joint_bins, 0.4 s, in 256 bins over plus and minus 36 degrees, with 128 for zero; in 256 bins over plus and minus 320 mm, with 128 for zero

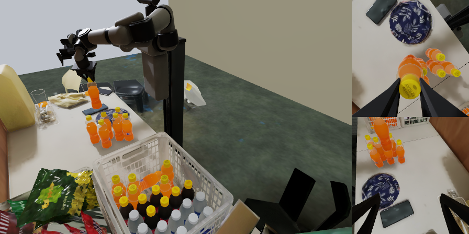R joints 36 78 61 -111 50 13 -90, 421 -353 353, 22 80 -56, 96 -27 0, 89. L joints -82 38 -75 -115 16 24 -70, 390 -39 352, -17 -23 -96, -78 62 -1, 27. Torso joints 680. Base. Camera 575 1000 772, -47 -68 -56, -82 57 0

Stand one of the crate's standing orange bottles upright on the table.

128 128 128 128 128 128 128 252 145 118 112 132 113 129 146 0 128 128 128 128
